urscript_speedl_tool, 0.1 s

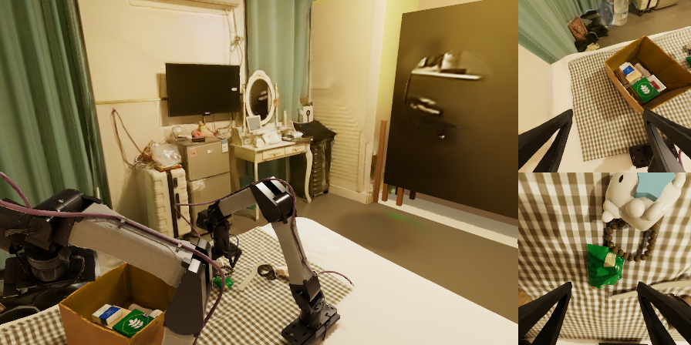R -135 709 977, -1 100 -1, 73 2 68, 84. L -414 410 530, -40 76 51, 86 13 49, 89. Camera 772, 0 32 95, 100 0 0

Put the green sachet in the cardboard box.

speedl(in_tool([0.000, 0.000, 0.000, 0.00, 0.00, 0.00]), a=5) # right
rq_move(16) # right
speedl(in_tool([0.000, 0.000, 0.000, 0.00, 0.00, 0.00]), a=5) # left
rq_move(0) # left
